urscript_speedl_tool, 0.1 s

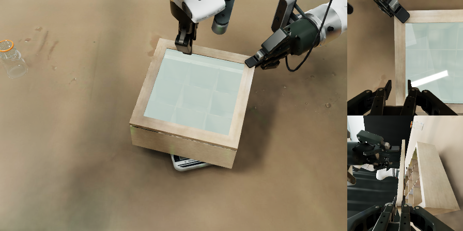R 181 627 600, -86 14 -50, 6 98 18, 13. L 41 603 642, 5 98 18, -26 19 -95, 39. Camera 778, 1 81 59, 100 -1 0

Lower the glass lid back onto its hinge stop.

speedl(in_tool([0.000, -0.024, 0.005, -0.07, 0.01, -0.08]), a=5) # right
rq_move(255) # right
speedl(in_tool([0.000, 0.005, -0.099, -0.10, 0.02, 0.01]), a=5) # left
rq_move(126) # left
